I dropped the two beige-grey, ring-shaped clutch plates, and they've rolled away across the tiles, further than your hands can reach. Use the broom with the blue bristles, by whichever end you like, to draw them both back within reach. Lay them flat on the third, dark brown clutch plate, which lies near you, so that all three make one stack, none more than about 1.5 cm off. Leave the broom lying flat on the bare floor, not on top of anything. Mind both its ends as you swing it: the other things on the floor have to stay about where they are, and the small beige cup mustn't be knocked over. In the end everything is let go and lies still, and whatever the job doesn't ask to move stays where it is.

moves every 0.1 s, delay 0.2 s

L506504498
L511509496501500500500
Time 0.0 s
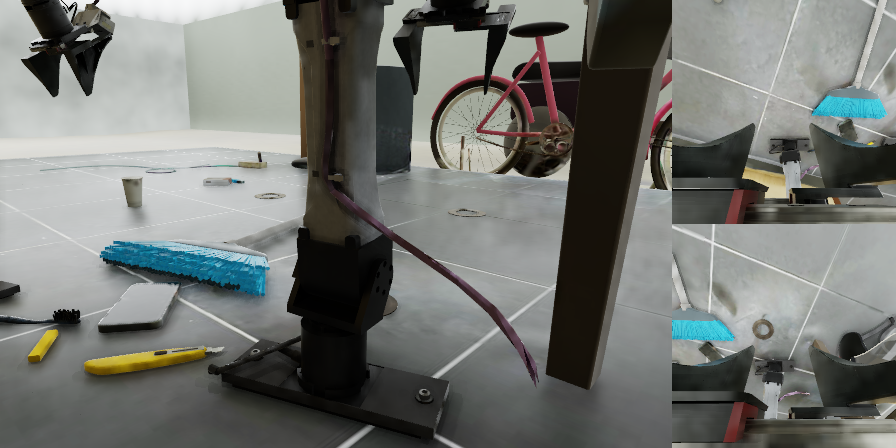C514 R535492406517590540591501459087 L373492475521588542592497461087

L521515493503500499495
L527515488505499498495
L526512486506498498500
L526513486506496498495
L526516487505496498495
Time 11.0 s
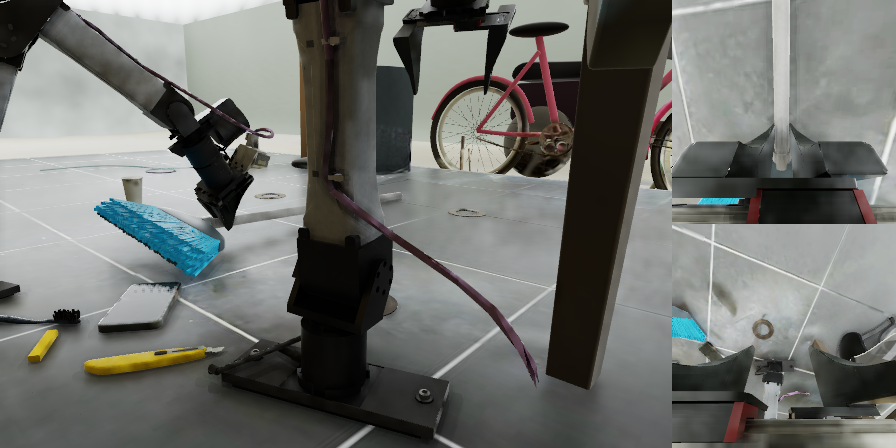C514 R535492406517590540591501459087 L441556482529579554569522431021

L501438542517514497490
L500437545517515498490
L502439541517513497490
L500440543517513498490
L497444543517515499490
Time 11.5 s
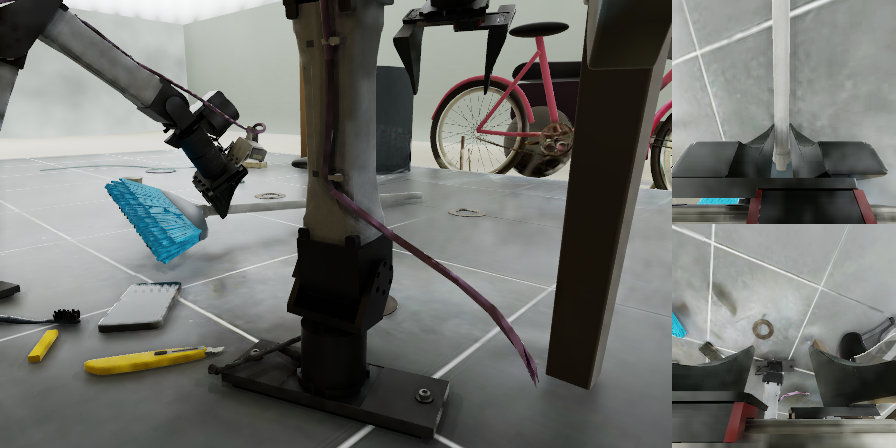C514 R535492406517590540591501459087 L436551495534577554555530422021

L500446539516513498490
L498449541516513500490
L497451543516515502490
L499454538515513501490
L495454539515514502490
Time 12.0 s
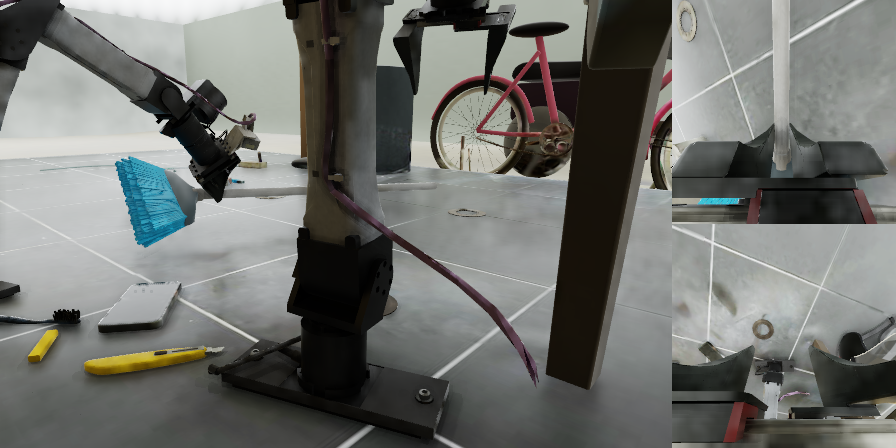C514 R535492406517590540591501459087 L432545507538575554541538417021

L495453541515515502490
L498453537515513501490
L497452539515513501490
L498452536515513501490
L498452537515513501490
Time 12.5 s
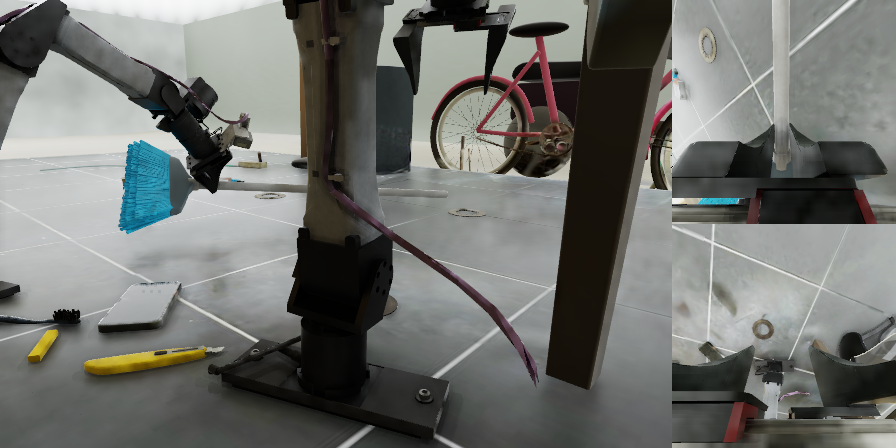C514 R535492406517590540591501459087 L426543519541575552524546414021

L501454528514510499490
L502455525513508499490
L503455522512508498490
L503455523512507498490
L502456522512506498490
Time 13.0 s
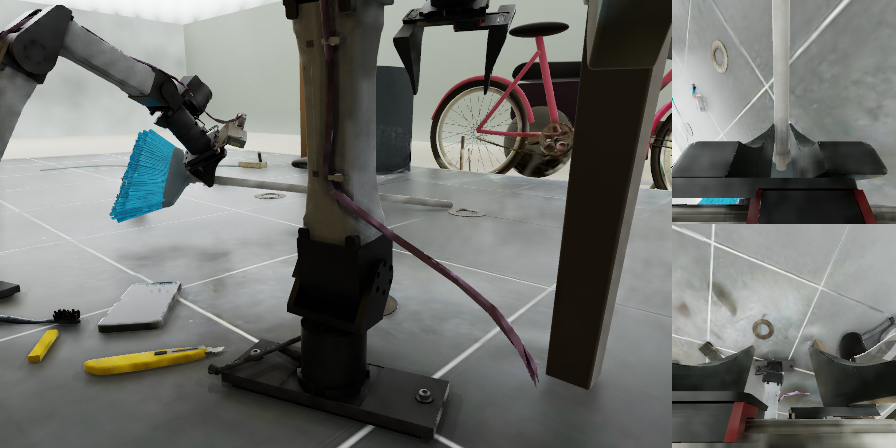C514 R535492406517590540591501459087 L423541527543575550510551414021

L503458519512505497490
L504459516511505497490
L504460515511505497490
L504459516511505498490
L503460516511505498490
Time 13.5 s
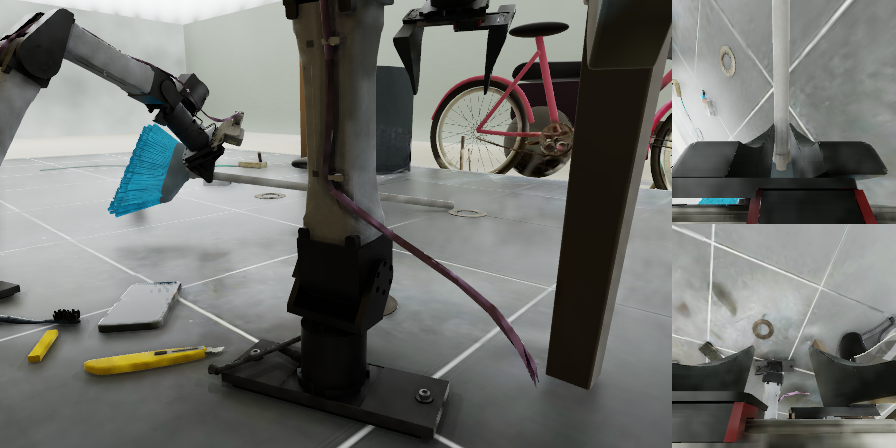C514 R535492406517590540591501459087 L421539532545574550505554416021

L504461514510504498490
L505462511509503497490
L506463509509502497490
L506463508509501497490
L505463508509501497490
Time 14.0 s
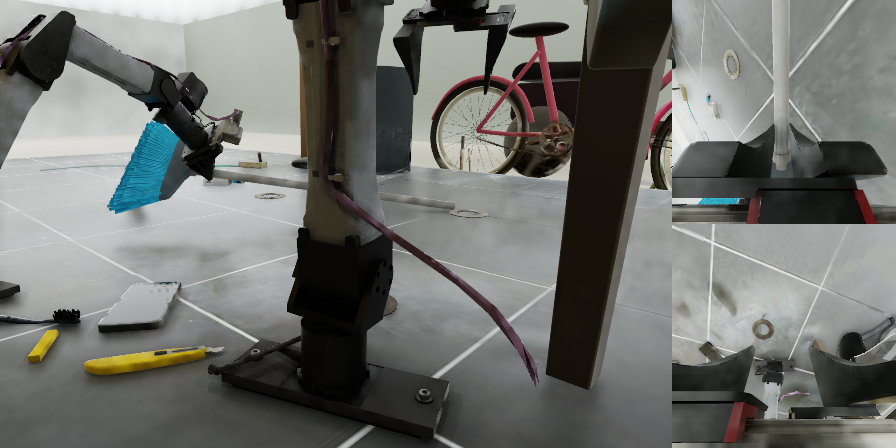C514 R535492406517590540591501459087 L421538534546574549502554416021

L505463508509501497490
L505466507508500497490
L503472504506500497490
L502478502505499497490
L501482500504499498490
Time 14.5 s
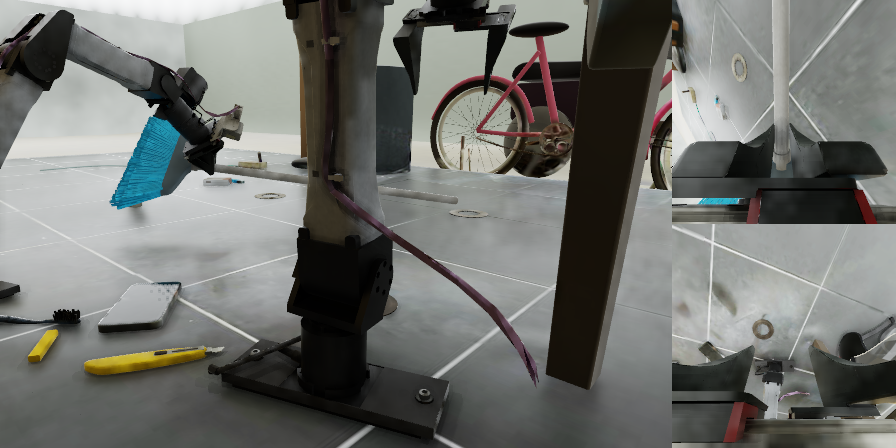C514 R535492406517590540591501459087 L422534536547572552501558419021

L500483500503499498490
L499486500503499498490
L499491500
L499497500
L499504498
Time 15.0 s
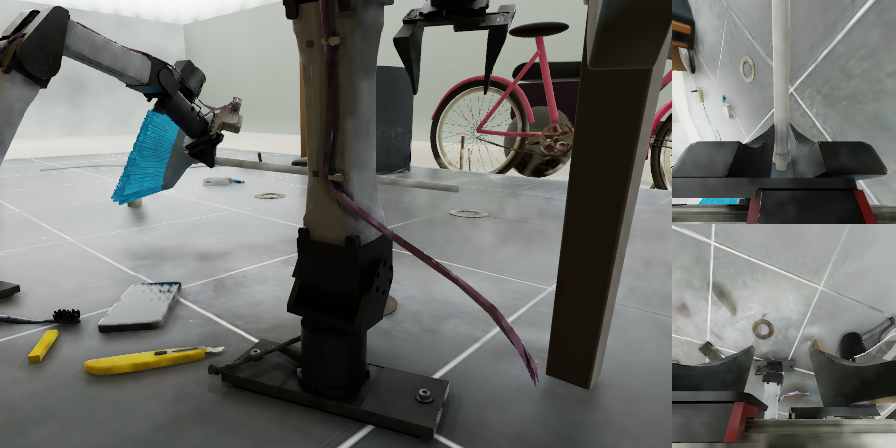C514 R535492406517590540591501459087 L422528537549568555502562421021

L499507499
L499507499
L499507499
L499507499
L499507499
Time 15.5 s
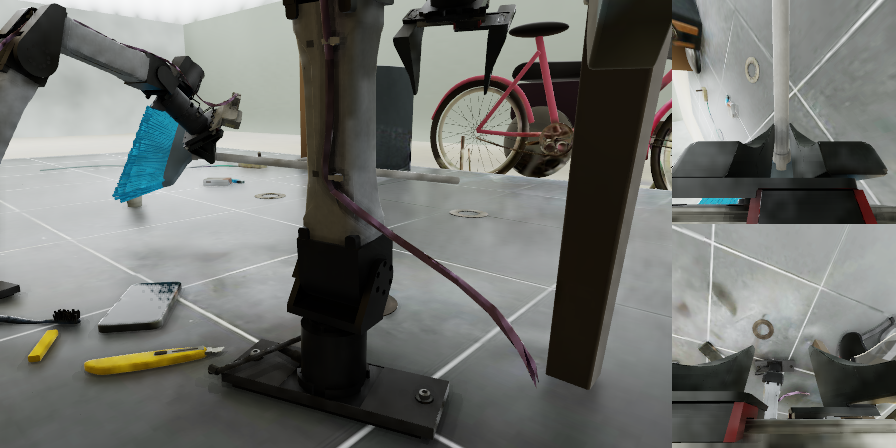C514 R535492406517590540591501459087 L422528537549568555503562421021

L499506499
L499506499
L499506499
L501506497
L502506497499502502490
L503504495499504503490
L506502494499506504490
L509501494500507505490
L513498497501508505490
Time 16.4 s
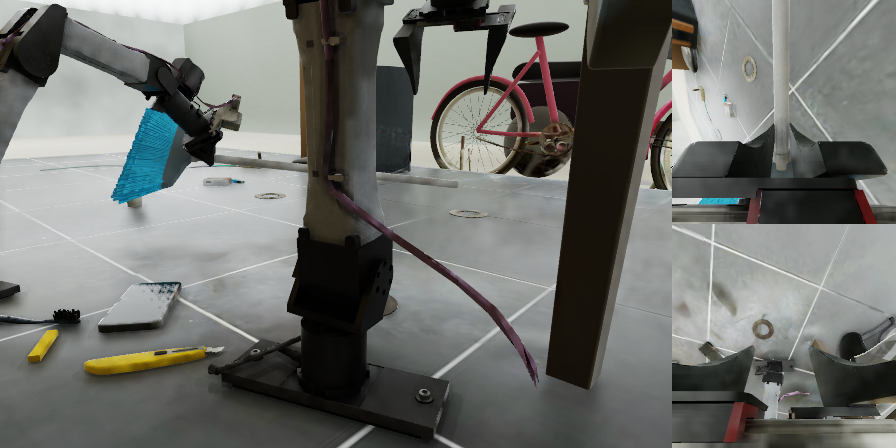C514 R535492406517590540591501459087 L421530535547571553501559419021

L516495503502507504490
L517494510503505504490
L517497515503503505490
L514503515501502506490
L512506515500502507490
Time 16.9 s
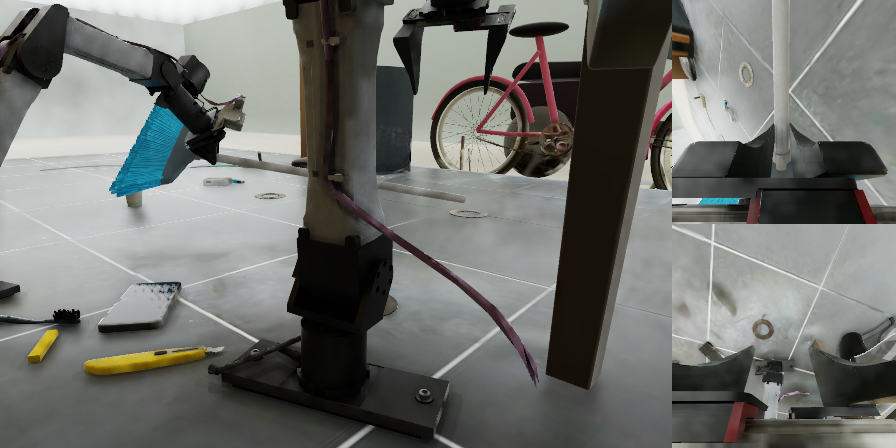C514 R535492406517590540591501459087 L425528535547572551494560420021

L511505516501502507490
L511503516502502506490
L510504514502502506490
L507507510502502506490
L504509506501502506490
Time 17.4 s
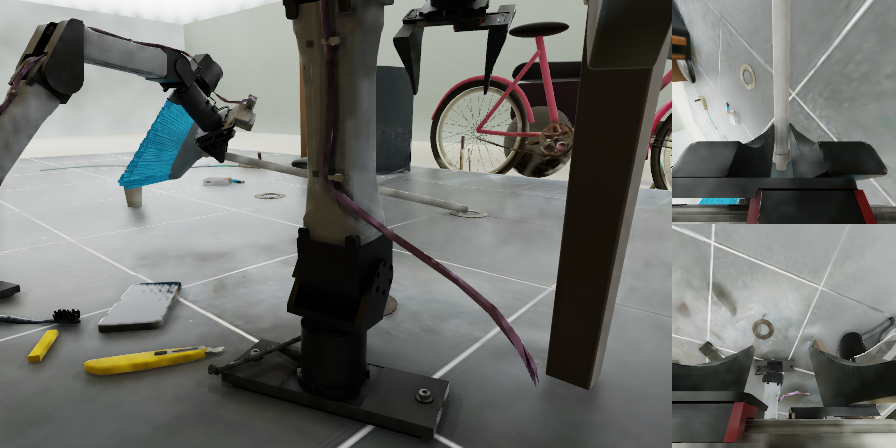C514 R535492406517590540591501459087 L429527539544575549491559419021

L500510499501504506490
L497510495502505506490
L494512487502506506490
L491507479501508507490
L490498474502509507490
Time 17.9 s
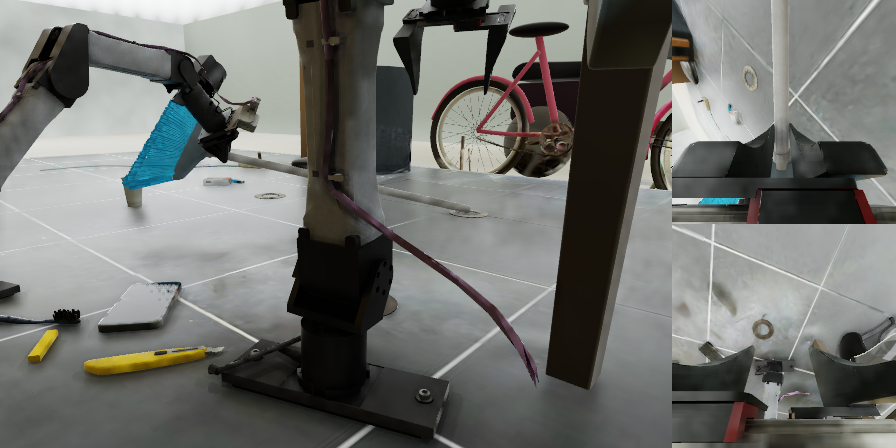C514 R535492406517590540591501459087 L428531537543576549489558419021

L492493473504511506490
L494495471504512505490
L496497470503512505490
L498500469502512505490
L499500469502513505490
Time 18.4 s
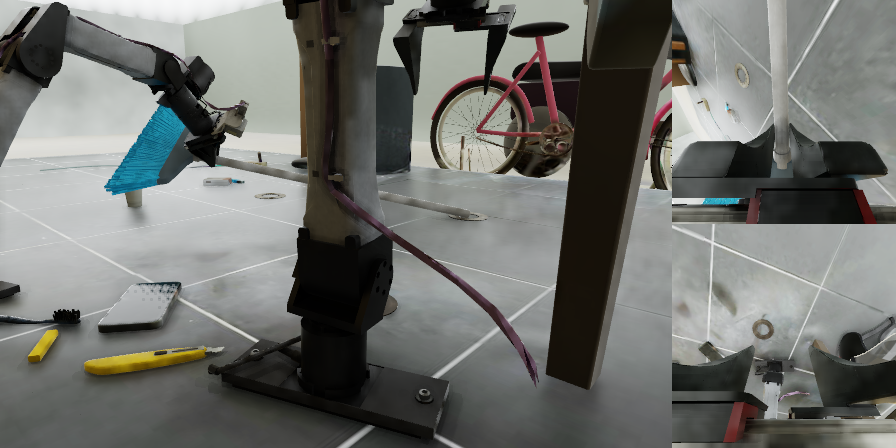C514 R535492406517590540591501459087 L424529528543576548484559421021

L500501469502513505490
L500501469502513505490
L501502469502513505490
L501503469502512505490
L502503469502512505490
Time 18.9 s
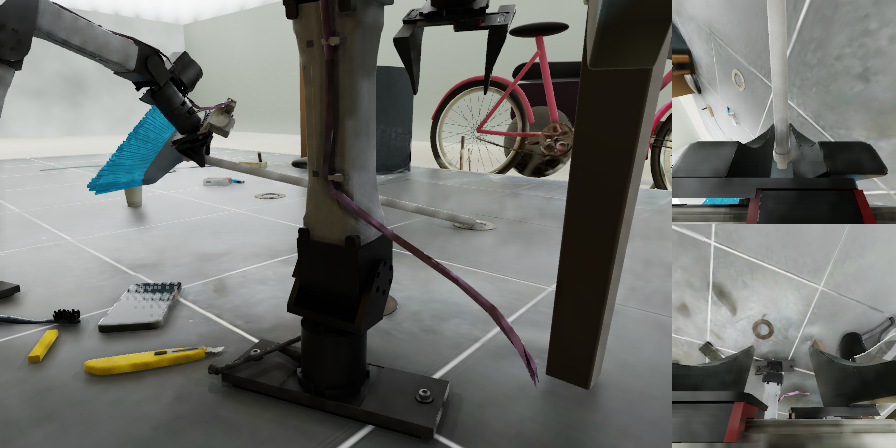C514 R535492406517590540591501459087 L421528516546577545476559423021

L502503469502512505490
L502504469502513505490
L503504469502513505490
L503505469502512505490
L504505469502512505490
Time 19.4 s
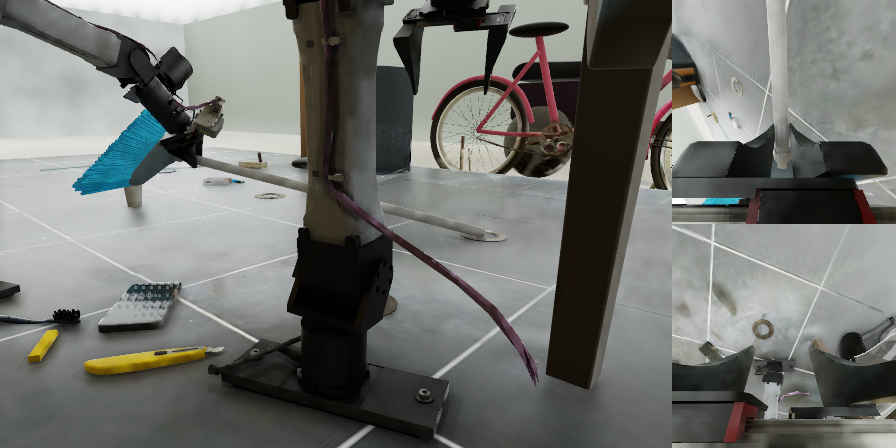C514 R535492406517590540591501459087 L421528505548577542470560426021

L501506474501511503490
L499506479501510502490
L494505489499508498490
L491504496498507495490
L485503500497506492490
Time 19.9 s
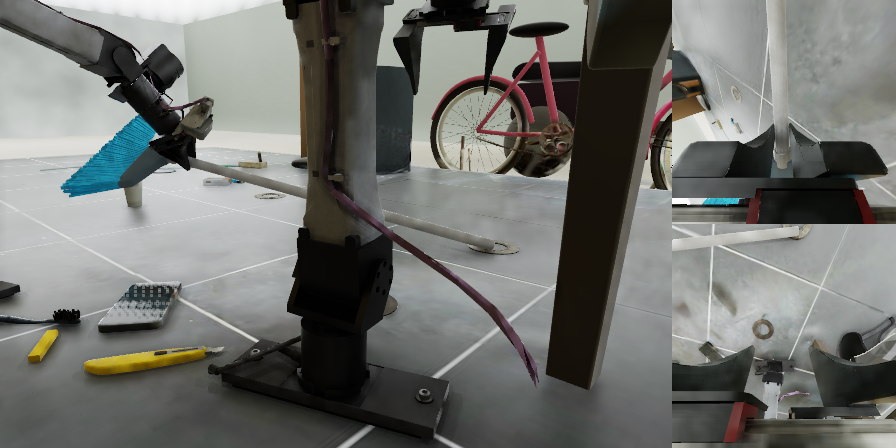C514 R535492406517590540591501459087 L420528495552576538464560428021

L479501503496504490490
L472498502497501490490
L469496500498500490490
L470496498498500491490
L469496497499500493490
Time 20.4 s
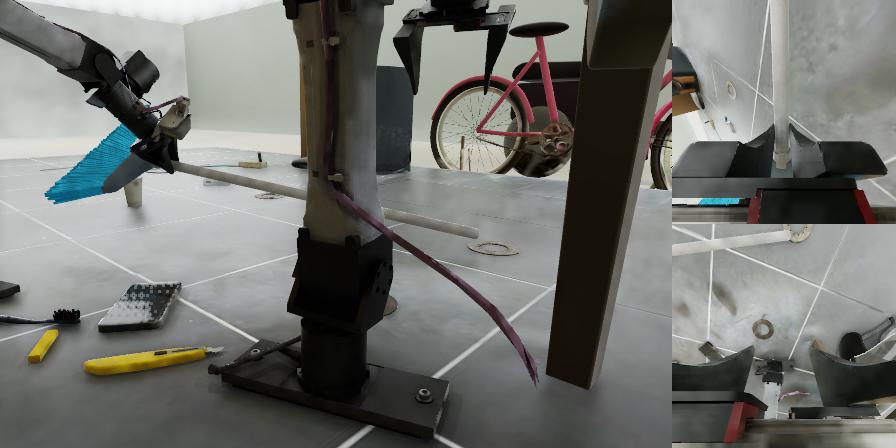C514 R535492406517590540591501459087 L408530497557573538472560425021

L468498496499499494490
L466499495499499495490
L477500495499500496490
L477501494499500497490
L473502493499499497490
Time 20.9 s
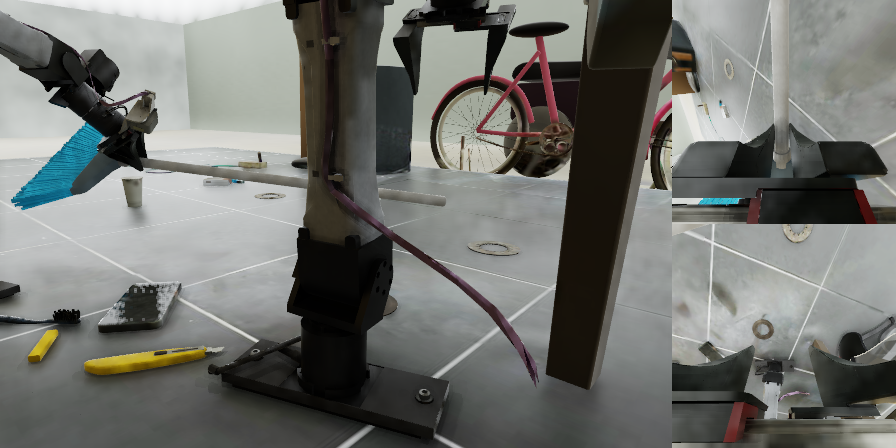C514 R535492406517590540591501459087 L391528498556570544483561423021

L464502493499497498490
L475501495
L476501495499499498490
L473502494499498497490
L466502494499496497490
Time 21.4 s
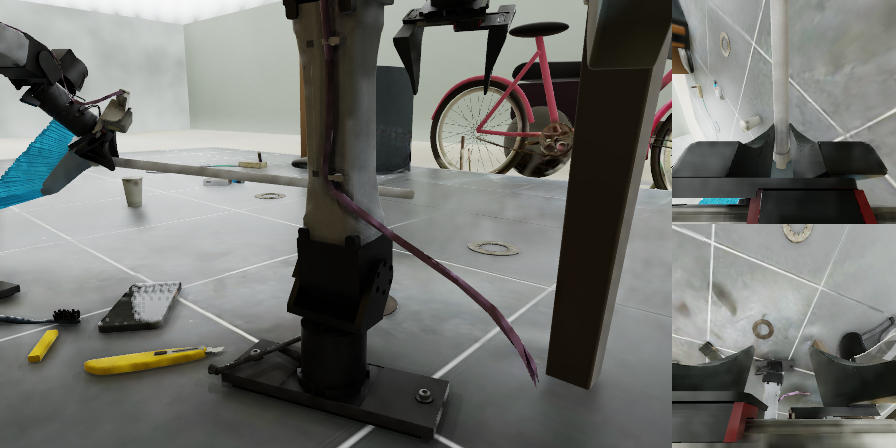C514 R535492406517590540591501459087 L378528497552570549490561422021

L476502495499498497490
L477502495500498497490
L474503494499497496490
L467502494499494496490
L477502496500497497490
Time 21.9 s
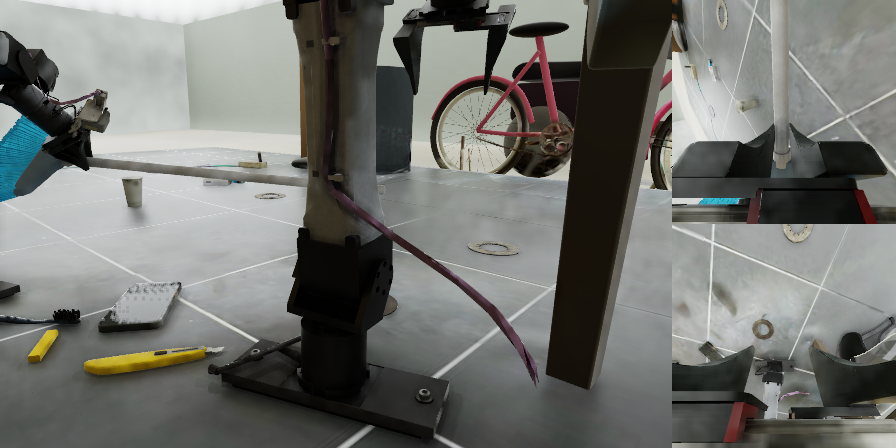C514 R535492406517590540591501459087 L362528496546570555500561421021

L478502496500496497490
L474503496499495497490
L467502496499492496490
L465502498500490496490
L469501501500490496490
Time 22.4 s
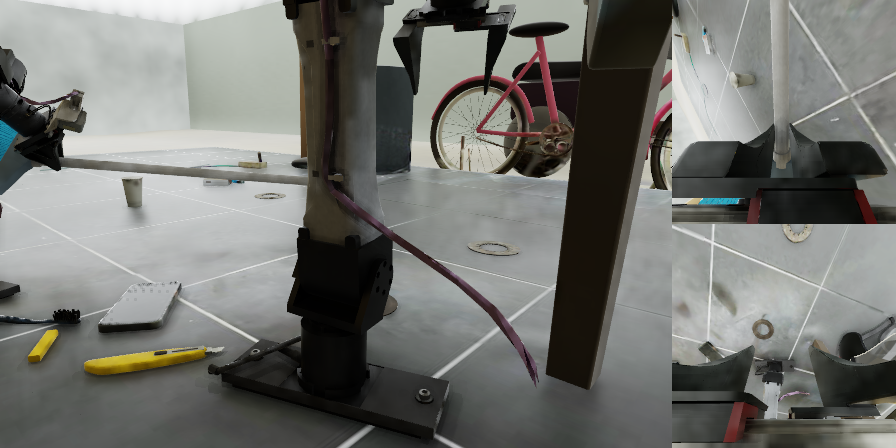C514 R535492406517590540591501459087 L346528495537570561512561422021

L475502503500492496490
L484503504500495496490
L486503505499494496490
L487504506499494496490
L486504507499493497490
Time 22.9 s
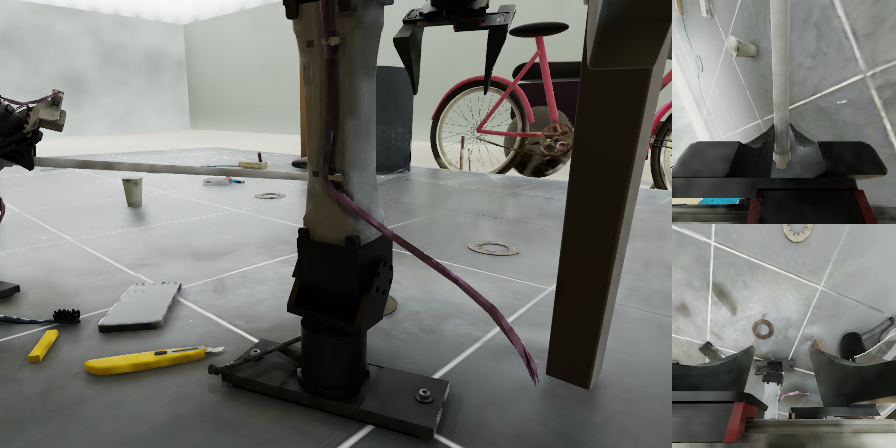C514 R535492406517590540591501459087 L335527495528569566522563425021

L486504507499493497490
L488504506498494497490
L489504505498495497490
L490503506499495497490
L489501508500495497490
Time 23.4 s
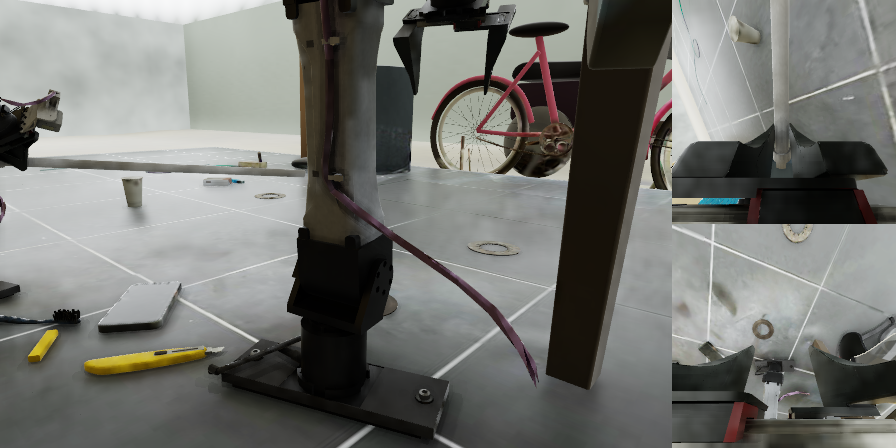C514 R535492406517590540591501459087 L331528495522570568530562427021

L490501508499495497490
L492502506499497497490
L495500507
L496498507
L497498507
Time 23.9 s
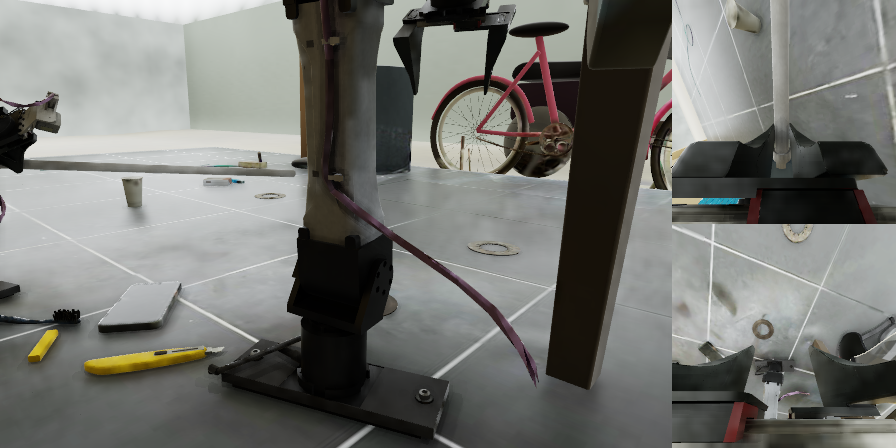C514 R535492406517590540591501459087 L328529495519570569534561429021

L497498507
L497498507
L498497507
L500495505
L502496503
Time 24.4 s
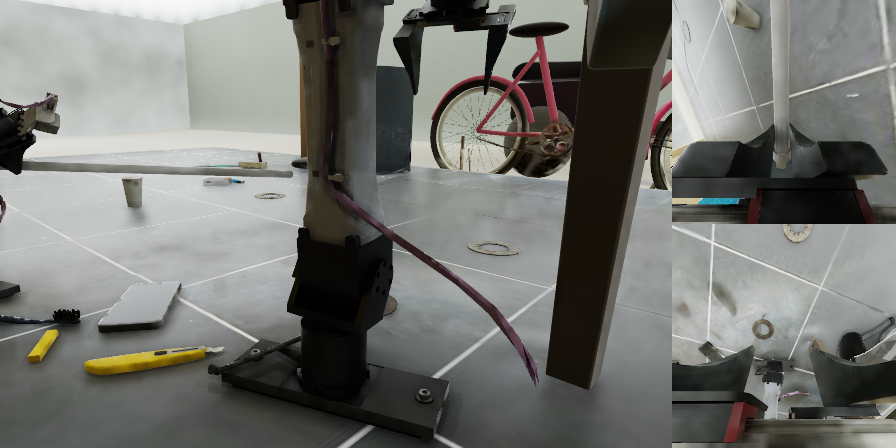C514 R535492406517590540591501459087 L327529496519570569535560428021

L503498502
L502499501
hold
hold
hold
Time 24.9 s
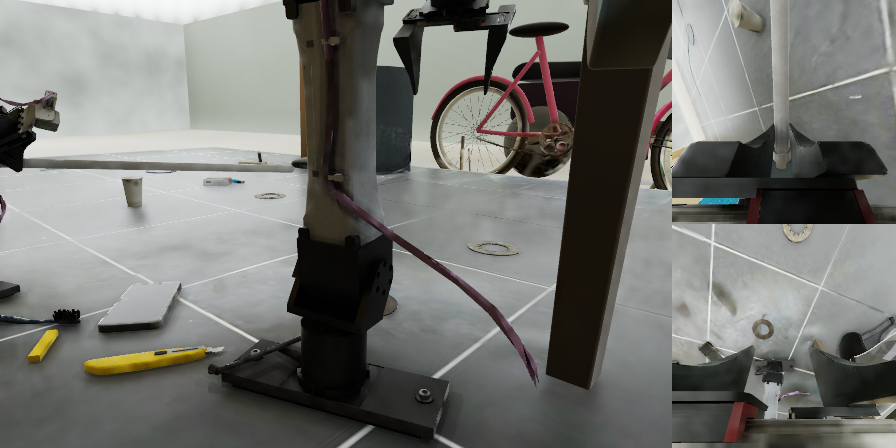C514 R535492406517590540591501459087 L328528497521569569535561429021

hold
L499501500499499501490
L499501501499498501490
L498501503498495503490
L496501504497492504490
L494501505497489506490
L493501505496488506490
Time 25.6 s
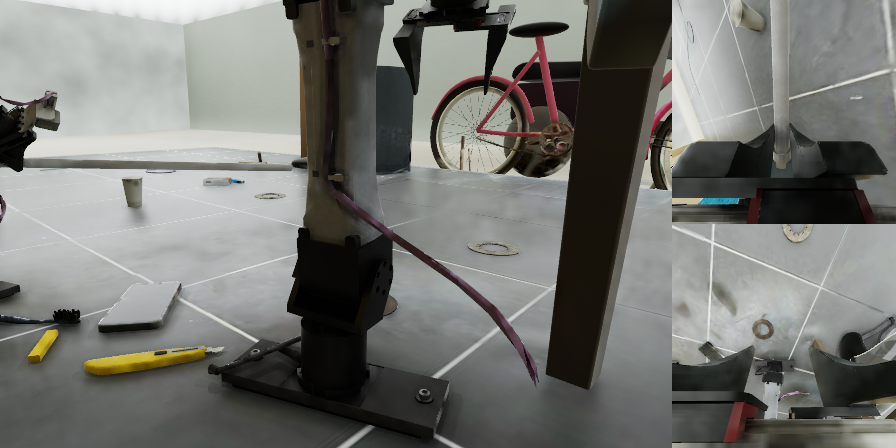C514 R535492406517590540591501459087 L327528498517570569537561430021

L492501506496488507490
L491502508496489507490
L490501511496491507490
L489501514496493507490
L490500515496495507490
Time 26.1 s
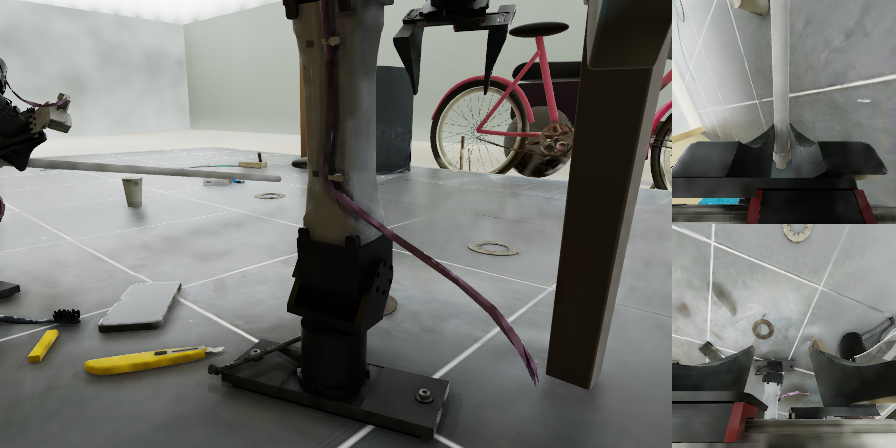C514 R535492406517590540591501459087 L326529502508573568541560431021

L491500515496497507490
L492500515495497507490
L492501514495498508490
L492501513495498508490
L492501511496498508490
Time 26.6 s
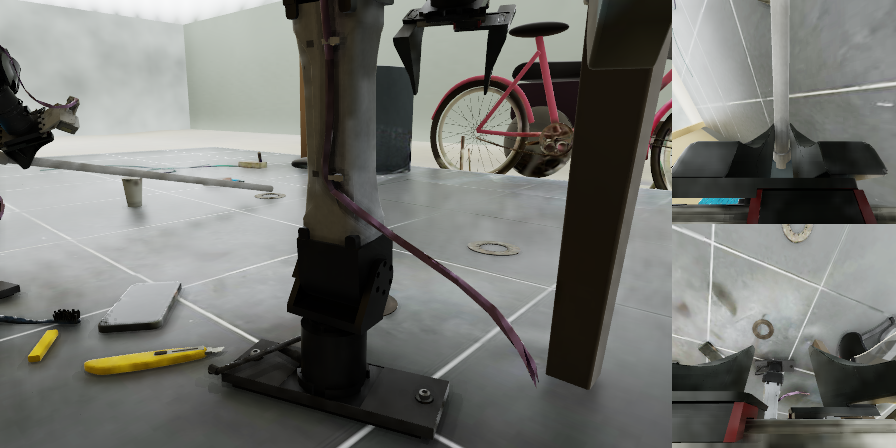C514 R535492406517590540591501459087 L323528510502576565540559430021

L493501507496499507490
L493502502496500507490
L494503497496502507490
L495503494497503507490
L496504492497505508490
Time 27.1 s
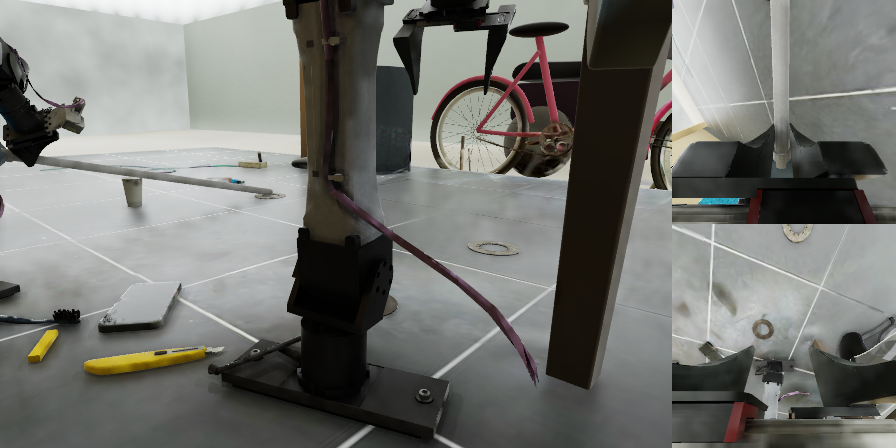C514 R535492406517590540591501459087 L323528514501576564539559429021

L498504491497508508490
L500504489497510508490
L502505487497512508490
L506505485497513508490
L509506482496513507490
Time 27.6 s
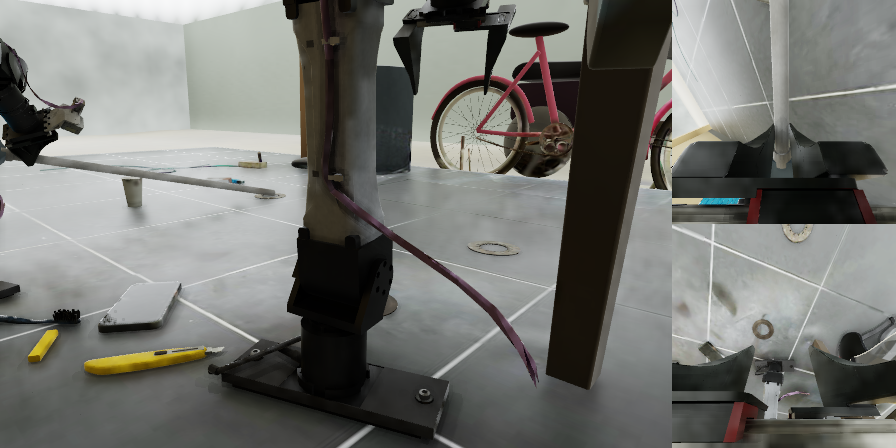C514 R535492406517590540591501459087 L322527514504576565532561427021

L512507481496514507490
L513508482496514507490
L515508483496514507490
L516508484496514507490
L518509484497514507490
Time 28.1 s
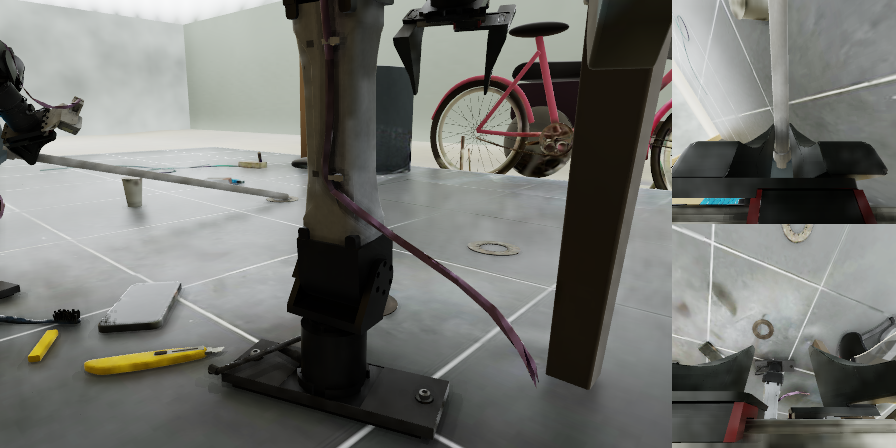C514 R535492406517590540591501459087 L326527512510576564523561424021

L521509485497514507490
L525509486497515507490
L527509487497515507490
L528510486496515507490
L528510486496514507490
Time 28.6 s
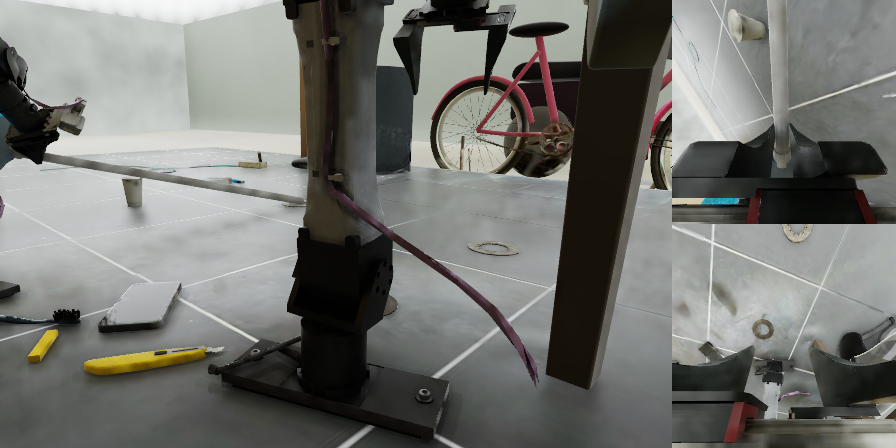C514 R535492406517590540591501459087 L332526511516576563512562422021

L530510487497514508490
L530510487497514508490
L531511486497514508490
L531510487497514508490
L532511486497513508490
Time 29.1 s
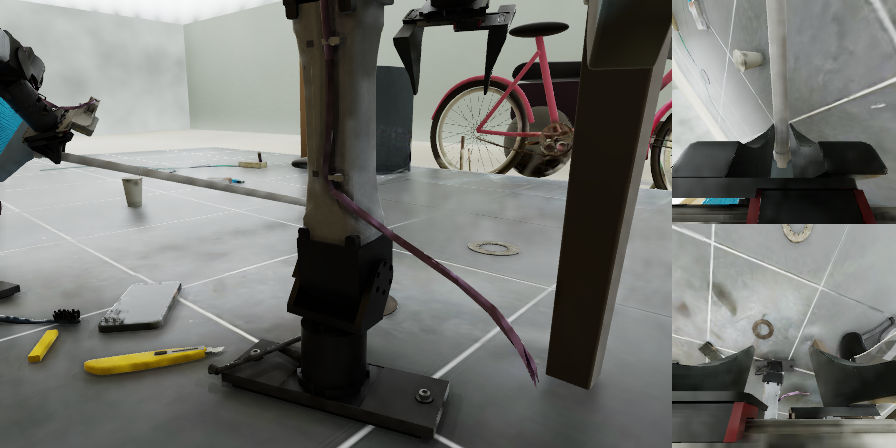C514 R535492406517590540591501459087 L345526511524576560499562422021

L533511487498513508490
L534511486498513508490
L534510487498512508490
L535509488499511509490
L535509488499511509490
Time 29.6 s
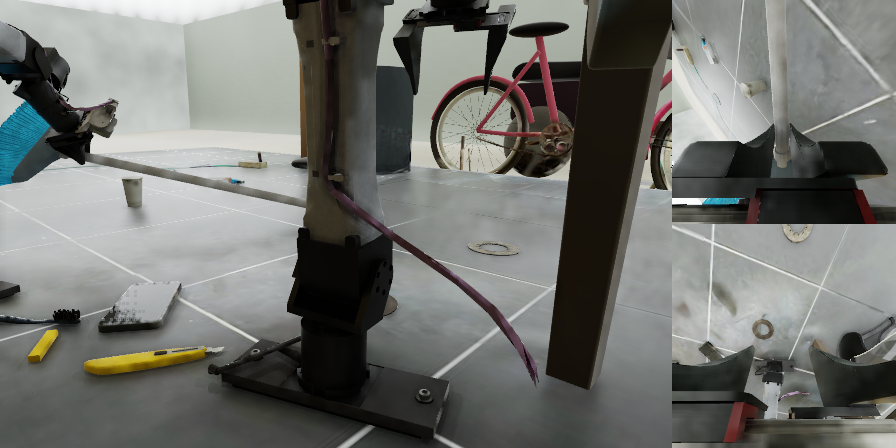C514 R535492406517590540591501459087 L359526511532577556488562422021

L534509488499510509490
L534509489500509509490
L535509491500509509490
L536510492500508509490
L521510494500505509490
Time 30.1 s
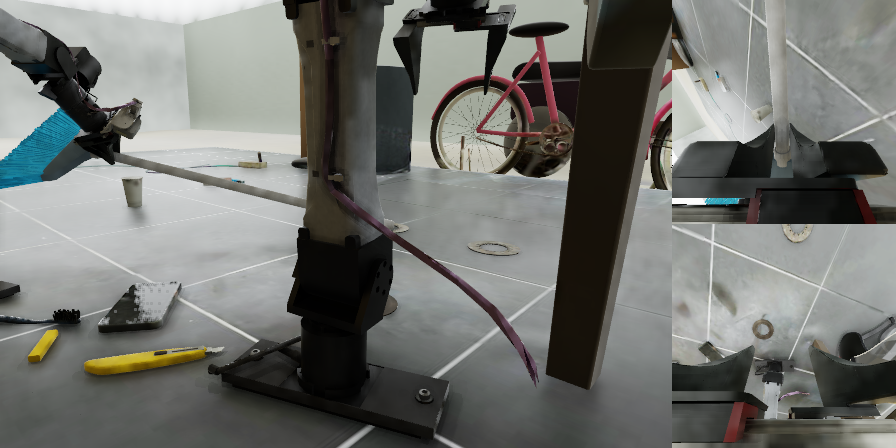C514 R535492406517590540591501459087 L379526509539577551474562426021

L518510496500504509490
L517508498500504508490
L519507499501505508490
L513506500501505505490
L505505501500504503490
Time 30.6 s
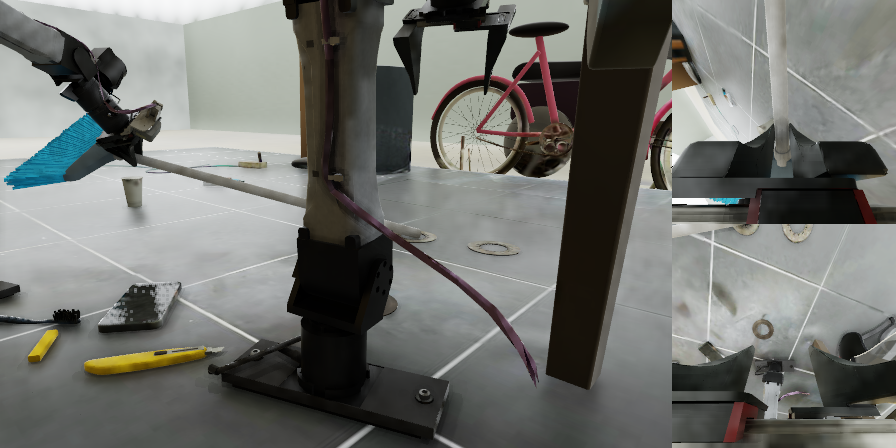C514 R535492406517590540591501459087 L390527507542578547468561427021

L495504503499502500490
L491503503498502497490
L490503502498503496490
L491502501498502496490
L494501500498503496490
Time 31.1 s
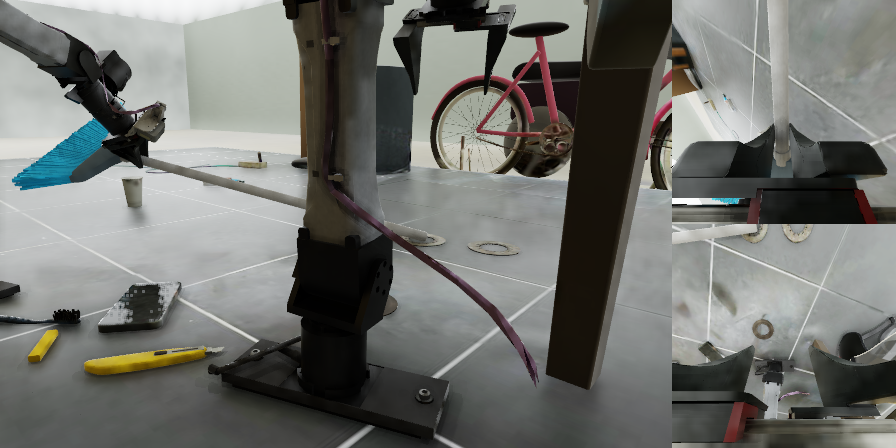C514 R535492406517590540591501459087 L388528509545577545470561427021

L494501499498503496490
L494501500498503496490
L495501499498502496490
L496501499498502497490
L499501498498503498490
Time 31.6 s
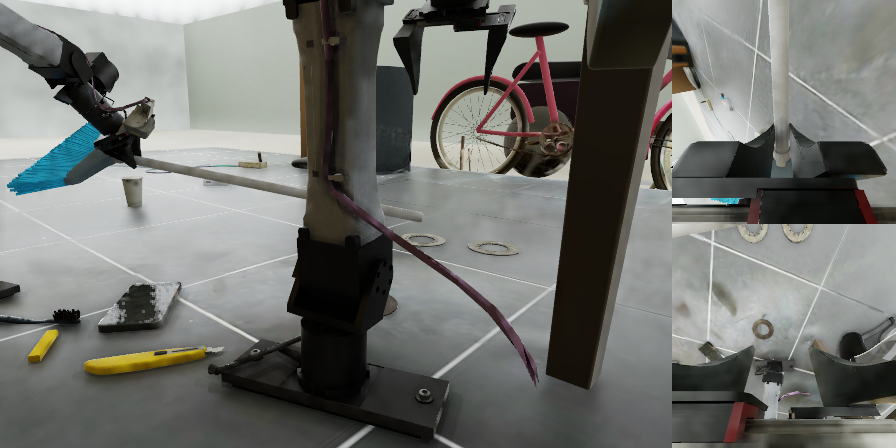C514 R535492406517590540591501459087 L385528510550575544474561425021

L500501498
L501502498
L501502498
L500502498
L499502498
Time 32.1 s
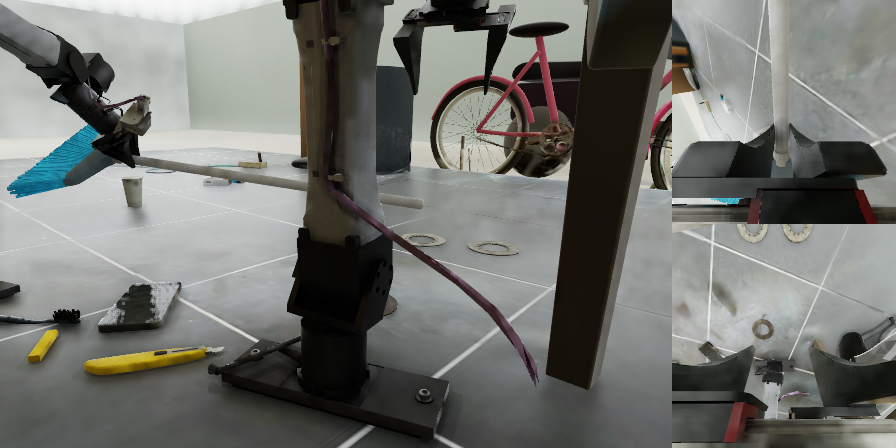C514 R535492406517590540591501459087 L385528510552574542475561425021

L499501499
L500501499
hold
hold
L501502499498498500490
